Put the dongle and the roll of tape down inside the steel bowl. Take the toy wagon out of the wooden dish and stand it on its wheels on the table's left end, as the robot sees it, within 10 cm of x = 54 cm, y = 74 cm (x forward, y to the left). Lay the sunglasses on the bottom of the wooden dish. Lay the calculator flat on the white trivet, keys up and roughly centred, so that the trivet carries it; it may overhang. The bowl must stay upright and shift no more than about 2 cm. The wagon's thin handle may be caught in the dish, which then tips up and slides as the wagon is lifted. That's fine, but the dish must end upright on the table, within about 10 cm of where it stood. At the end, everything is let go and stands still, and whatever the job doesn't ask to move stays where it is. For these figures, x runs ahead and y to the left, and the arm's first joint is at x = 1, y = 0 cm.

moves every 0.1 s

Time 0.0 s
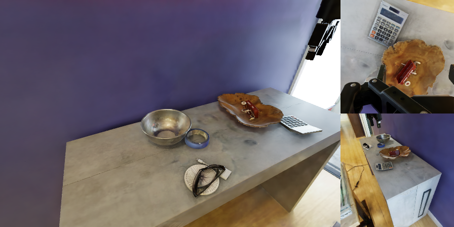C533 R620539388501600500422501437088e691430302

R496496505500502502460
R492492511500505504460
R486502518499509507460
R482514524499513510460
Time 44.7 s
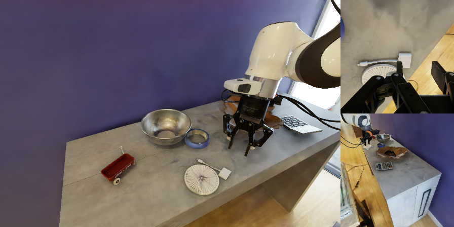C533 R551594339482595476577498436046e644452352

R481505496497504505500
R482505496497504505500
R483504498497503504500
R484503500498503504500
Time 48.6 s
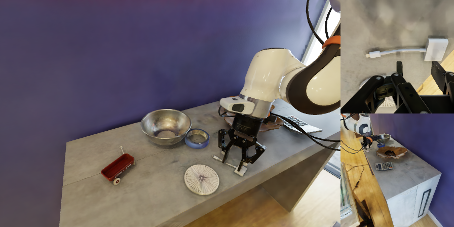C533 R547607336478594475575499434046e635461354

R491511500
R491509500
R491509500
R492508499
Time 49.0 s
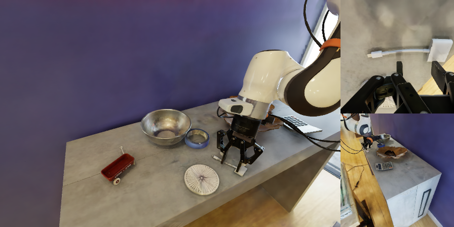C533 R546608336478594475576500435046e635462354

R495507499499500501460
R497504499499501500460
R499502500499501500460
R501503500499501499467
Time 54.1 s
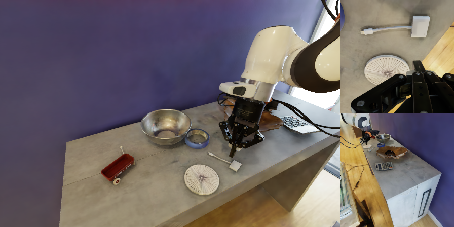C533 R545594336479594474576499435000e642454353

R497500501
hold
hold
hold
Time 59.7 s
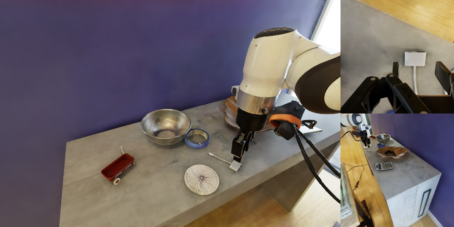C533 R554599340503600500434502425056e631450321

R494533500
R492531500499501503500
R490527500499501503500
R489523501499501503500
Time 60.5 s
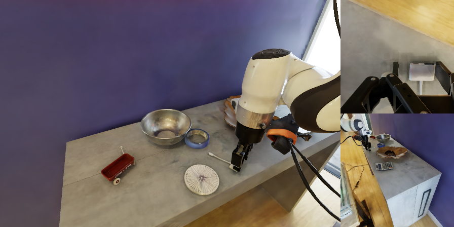C533 R556609340503600501434503425056e626455322

R487508500499501503500
R488508500499501503500
R488507501499501503500
R489507501499501503460
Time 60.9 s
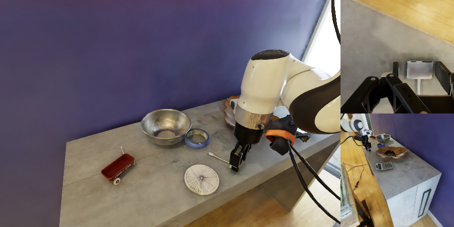C533 R554609340501600501434502425055e626456322

R492506500499501502460
R496504500499501501460
R498501499499500500460
R500500499500499500464
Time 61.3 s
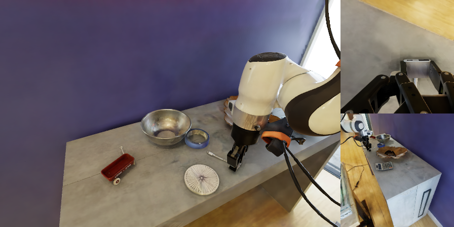C533 R552611340500600500433500426037e625457323

R501500499500499500464
R502500499500499500464
hold
hold
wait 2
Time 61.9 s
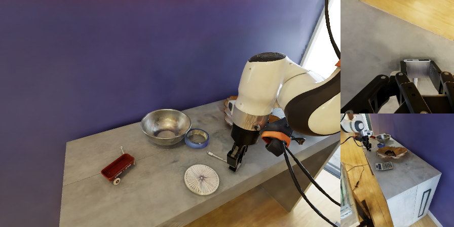C533 R552611340500600500433500426037e625457323

R502493500
R502486500
R502475500
R502463499
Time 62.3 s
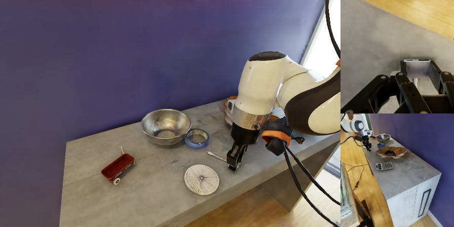C533 R551609340499600500433499426037e625456323

R503457499
R508455499
R511461499
R513469500500500497490
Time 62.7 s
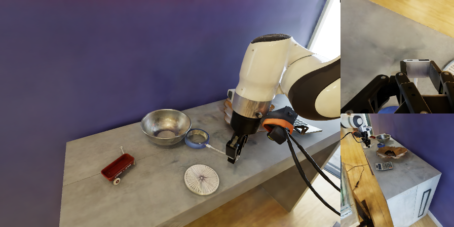C533 R549600340497600500433498426037e629452322

R514478501500500497490
R514485501501500497490
R513489502501500497490
R512490502501500497490
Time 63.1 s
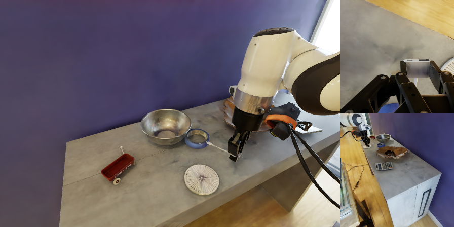C533 R550598339498600499433498426037e631450322

R511490502501500497490
R511489502501500497490
R509490501
R507491501
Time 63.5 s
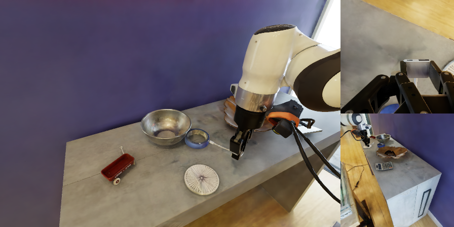C533 R552596340500600499433499426037e632449322

R504495501
R502499501
hold
R499503500
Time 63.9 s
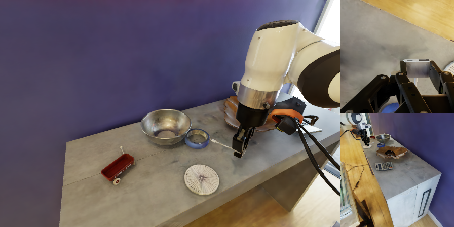C533 R553595340500600500434500425037e634448321

R498502500
R498502500
R497502500
R497502500
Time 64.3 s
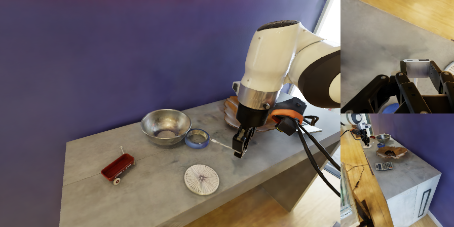C533 R553595340500600500433500426037e634448321

R497502500
R497502500
R497502500
R497502500
R497502500
R497502500
R497501501
R497501501
R498500500
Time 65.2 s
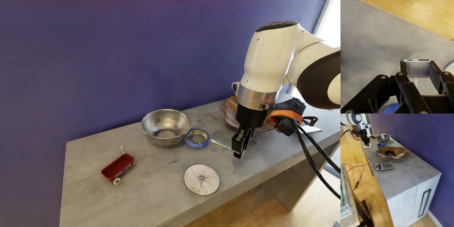C533 R553596340501600500433501426037e633448321

hold
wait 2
R496495504500499500490
R491490507500497500490
R483483514500494500490
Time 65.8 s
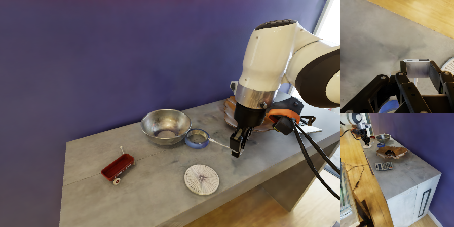C533 R551594340499600501434500425037e633448322

R479478520499492499490
R474477525499490499490
R471479528499489499490
R469484528499488499490
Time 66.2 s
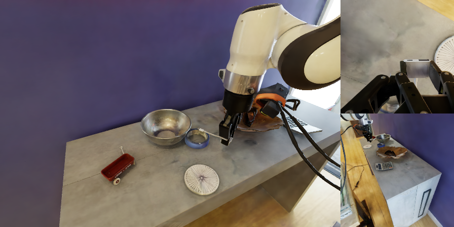C533 R543587347499600501439500421037e633449324

R467489528498488498490
R466494528498488498490
R464497528498488498490
R463501529499488498490
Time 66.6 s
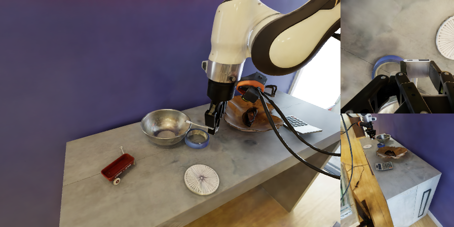C533 R533584355499600501446500416037e629453327

R462503529499488498490
R461504529499488499490
R461504529498488499490
R461504529498488499490
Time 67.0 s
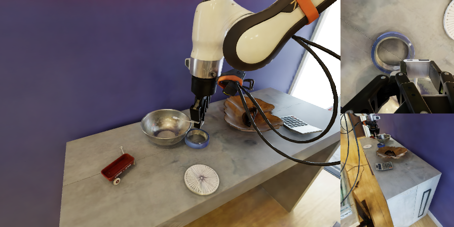C533 R523584363499600502453501411037e623461331

R460504529498488499490
R459505529498488499490
R459507529498488499490
R462516526498488499490
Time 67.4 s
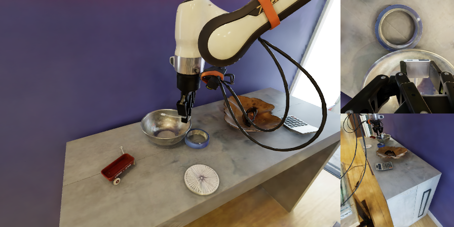C533 R512584371500600501461501408037e617472335

R465525524498488499490
R474536517498490499490
R481542511498491500490
R487534506498493500490
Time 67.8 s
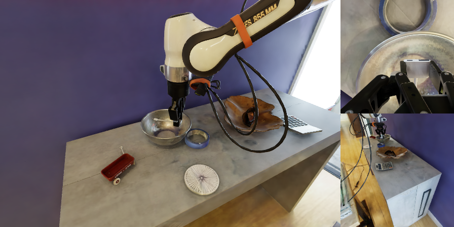C533 R506594376501600501467501406037e612485339

R491529503499494500490
R493522503499495501490
R494519502499495501490
R495514502499495501490
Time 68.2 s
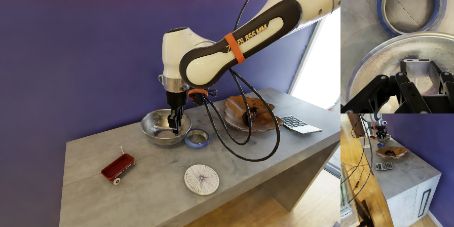C533 R505601376502600501469501405037e611492339

R495513502499495501490
R495511502499496502490
R495511501498496502490
R496511501498496502490
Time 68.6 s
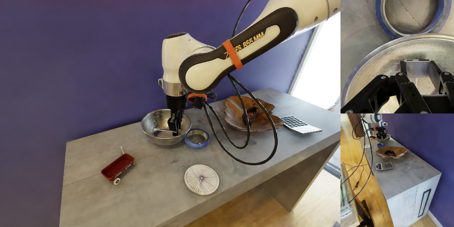C533 R505604376502600501469502405037e610494339

R495511502499496502490
R495511502499496502490
R494509502499496502490
R494506502499496502490
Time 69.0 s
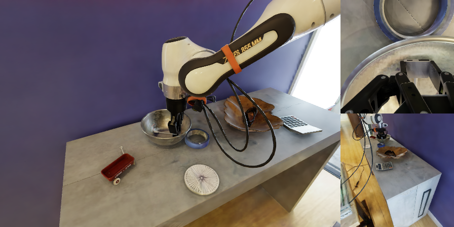C533 R506607376502600501469501405037e610496340

R495504502499496503490
R495502502499496502514
R496501502499496502513
R496501501499496502513
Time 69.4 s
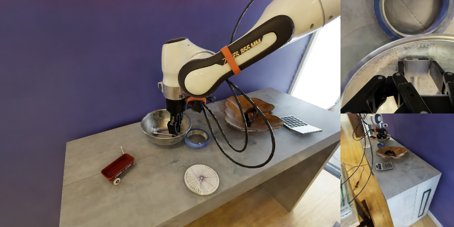C533 R505607377502600501471501404046e610497340

R497501501499497502506
R498502501
R499502500
hold
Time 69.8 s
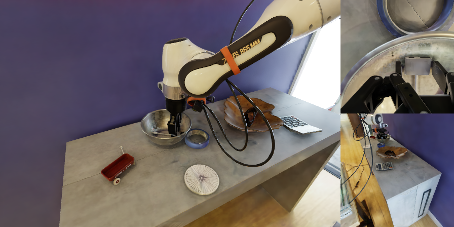C533 R504608377500600500473500404049e610498340

hold
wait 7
R500492499
R500485499
R500472499
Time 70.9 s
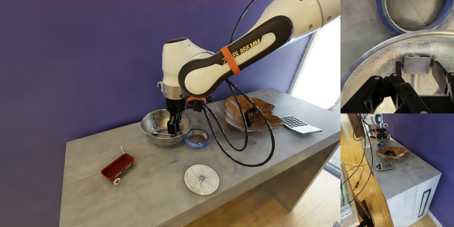C533 R504607377500600500473500404049e610497340

R501461499500501501500
R504453498500501501500
R509450496500501501500
R517452491500501502490
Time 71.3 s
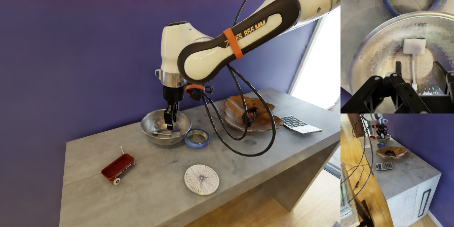C533 R500595378495600502473500404048e611490340

R524455486500500504490
R534468479501501506491
R545479472502501508500
R553493468502501509500
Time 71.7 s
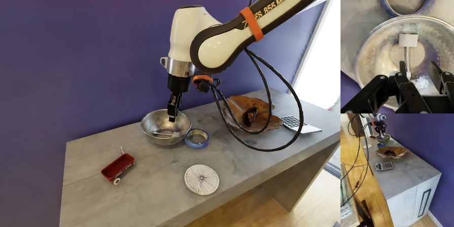C533 R503587375486599504474500404038e616476338

R558500465502501509500
R551501472501502506500
R547502474501502505500
R540501478501503506500
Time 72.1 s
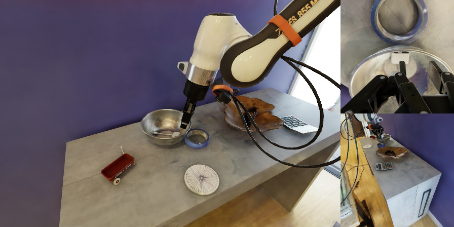C533 R512589369477597506475500403038e622465336

R536502480502503506500
R530501483501503504500
R526500486501502503500
R522499489501502503500
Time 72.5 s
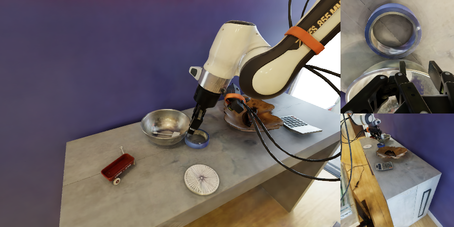C533 R518592365472596507474500403038e624462335

R520498491501502503500
R519499491501502502500
R518499491501502502500
R516499491501502502500
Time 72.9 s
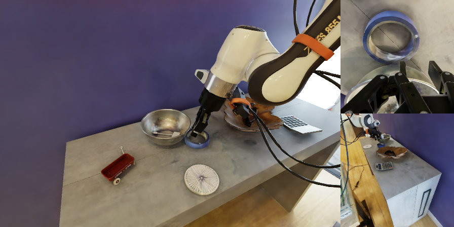C533 R520594364469595508475500403038e624461334

R516499492501503502500
R515498494
R514496496
R512494497
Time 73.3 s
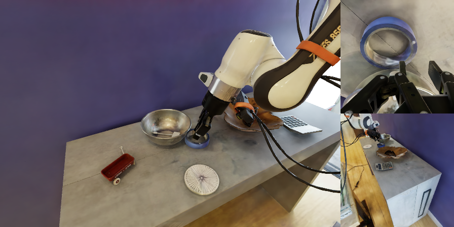C533 R522595362467594508474500403038e624461334

R510492498
R510492498
R509493498
R509494497
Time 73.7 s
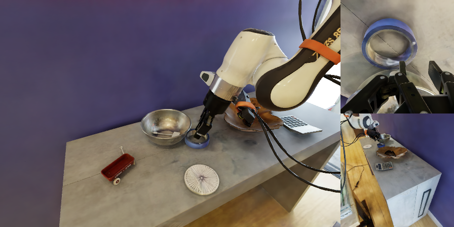C533 R523594362467594509473500404038e625460333

R506495498
R504498499
hold
hold
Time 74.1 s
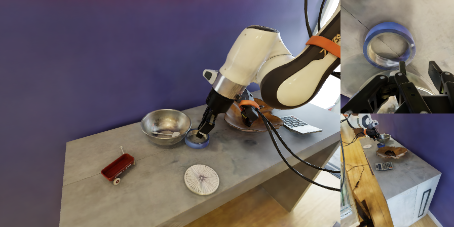C533 R525593362468594509472500404038e626458332

R499502501
R498501501
R498501501
R498501501
R498501501
R498501501
R498501501
R498501501
R498501501
R498501501
R498501501
R498501501
R498501501
R497501500
R498501500
R498502500
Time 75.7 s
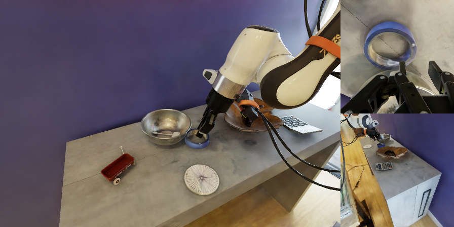C533 R525593362468594510472500404038e626458332

R499502500
hold
hold
hold
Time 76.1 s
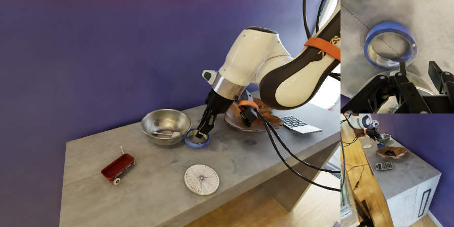C533 R524594362468594510472500404038e625459332

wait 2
R499506499
R498513500
R497521500
R496526500
R495528501
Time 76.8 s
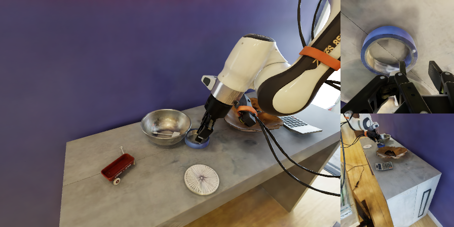C533 R524599362468594509472500404038e623462333

R495527501
R494523501
R494520502
R495516502
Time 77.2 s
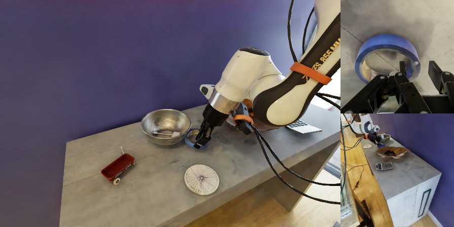C533 R523606362468594509472500404038e620467334

R495513502
R496508501
R497504501
R498501501
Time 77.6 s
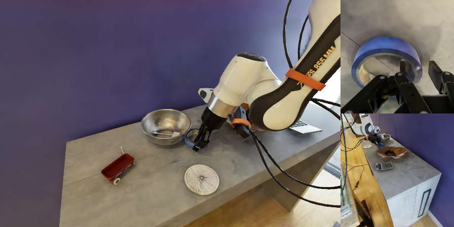C533 R522609362468594509472500404038e618469334

hold
R500499501500500500462
R500500500500500500462
R501500500500500500464
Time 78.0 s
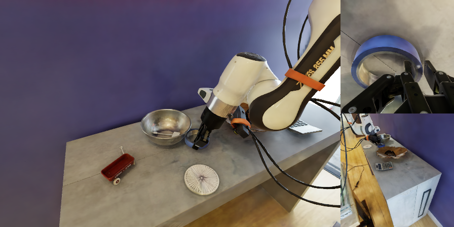C533 R522608362467594509472500404020e618469334

R501500500500500500475
R501500500500500500485
R501500500500500500488
R501500500500500500488
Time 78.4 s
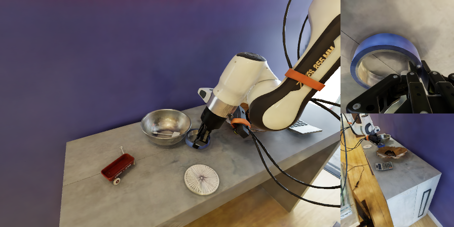C533 R522608362467594509472500404012e618469334

R501500500500500500488
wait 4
R506498498
R512497496
R517495493
R523493491
R529490489
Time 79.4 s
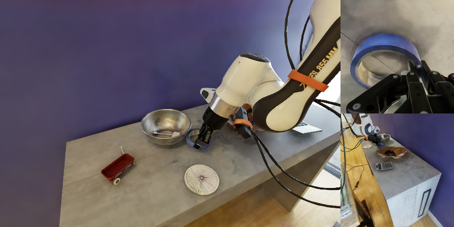C533 R524608362466594510472500404012e619468334

R532486487
R528473489
R521459491
R515448493
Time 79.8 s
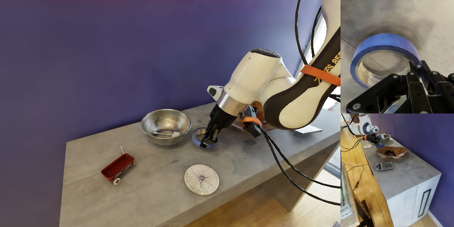C533 R528604360466593510473500404012e622463333

R513443494
R514447494
R515453493499500497490
R515464493499500496490
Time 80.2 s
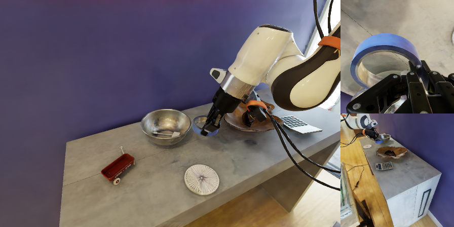C533 R528590360464593510473500404012e629455332

R515473493499500496490
R514483494499500496490
R512489495499500497490
R511493495499500497490
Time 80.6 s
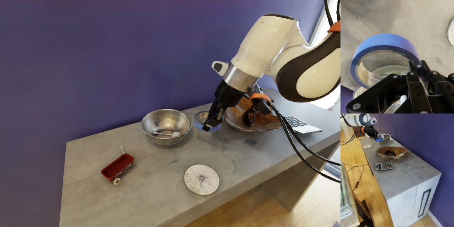C533 R529586360465593510473500404012e632452331

R511494495499500497490
R510494495499500497490
R510493496499500497490
R508493496
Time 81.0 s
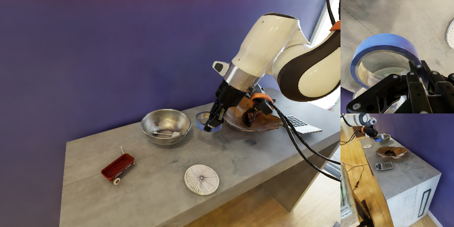C533 R530586359466594510473500404012e632451330

R506494497
R504496498
R502499499
hold
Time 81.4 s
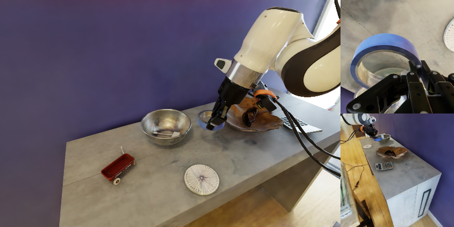C533 R532584359467594509473500404012e634449330

R499502500
R498502501
R497502501
R497502501
R497502501
R497502501
R497502501
R497502501
R497502501
R497502501
R497501501
R497501501
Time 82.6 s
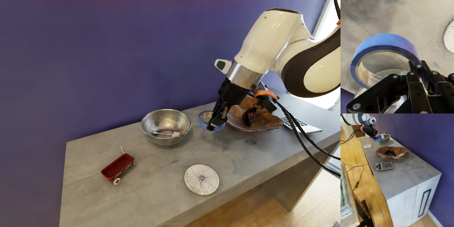C533 R532585359468594509473500404012e634450330

R497500501
R498500501
hold
hold
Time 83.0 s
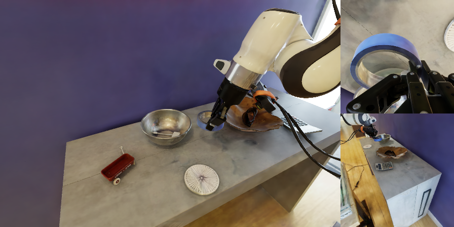C533 R531585359467594509473500404012e633450330

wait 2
R493497503500499500490
R486494505500498500490
R474493510500495500490
R466494514500493499490
R460497517500491499490
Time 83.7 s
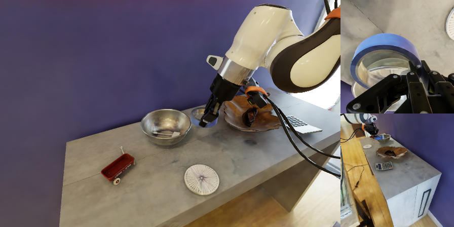C533 R524582361466594509475500403012e632452332

R456500520500490499490
R454503519500489499490
R453505519500489499490
R452505519500489499490
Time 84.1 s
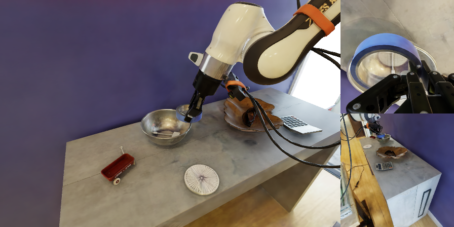C533 R512581367465594506483500402012e627459337

R452505518500489499490
R453511518500489499490
R454517518500489499490
R462529514500490499490
